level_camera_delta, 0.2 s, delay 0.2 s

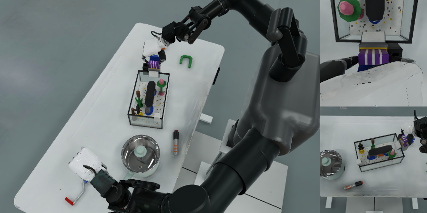R -32 842 747, 4 99 -10, -99 5 13, 49, tips -29 91 192, -31 171 206, -32 117 142, -51 122 141, -69 129 139. L -240 801 258, -10 90 42, -76 -34 55, 46, tips 11 91 200, 12 166 210, 20 115 147, 38 118 146, 56 125 146. Camera 1002, 0 86 51, 100 0 0

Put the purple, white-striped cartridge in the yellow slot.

R501502505489501509451i500500500 L500500500500500500502t500500500i500500500
